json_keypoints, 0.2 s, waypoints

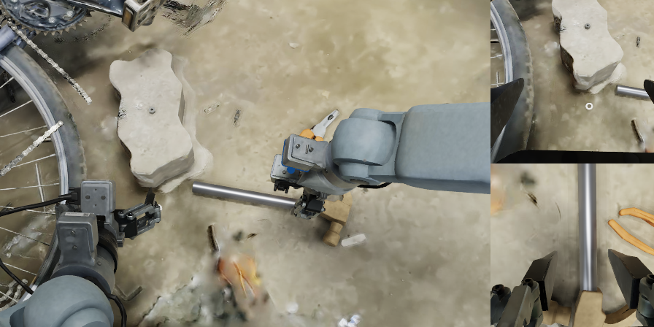R 424 -91 69, 7 25 -97, 96 -29 0, 48. L 430 190 231, 73 -11 -67, -14 -99 0, 101. Camera 100 38 1188, 34 -4 -94, -13 -99 0
{"right": {"points": [415.6, -120.8, 185.4, 392.1, -81.3, 69.5, 456.7, -101.2, 69.3]}, "left": {"points": [342.1, 202.9, 311.4, 421.6, 130.2, 230.9, 438.5, 250.2, 230.5]}}

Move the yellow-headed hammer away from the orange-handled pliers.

{"right": {"points": [418.3, -127.4, 177.9, 394.7, -88.7, 61.7, 460.0, -108.8, 61.8]}, "left": {"points": [342.2, 203.0, 311.4, 421.8, 130.5, 230.9, 438.5, 250.3, 230.5]}}
